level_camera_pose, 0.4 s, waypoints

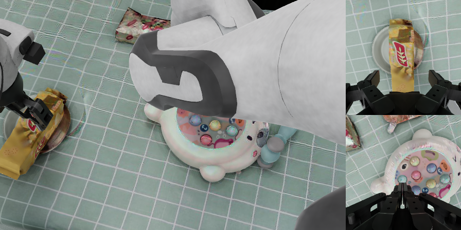R 40 722 408, 0 100 2, 76 2 -65, 1. L -281 731 347, 0 100 0, 91 0 -41, 85. Camera 842, 0 90 43, 100 0 0
R510680352500600502576502435001 L430683337500600500591500459085

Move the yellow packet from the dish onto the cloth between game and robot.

R511680351500600500577500436000 L430683337500600500591499459085
